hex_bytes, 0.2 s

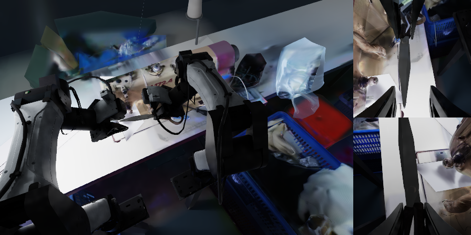R -67 537 348, -67 73 -14, -30 -10 95, 23. L -165 499 293, 64 69 33, 36 11 -93, 38. Camera 703, 0 85 53, 100 0 0

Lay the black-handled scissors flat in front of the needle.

800800800800800800FFF8058098868007FF7E89C8
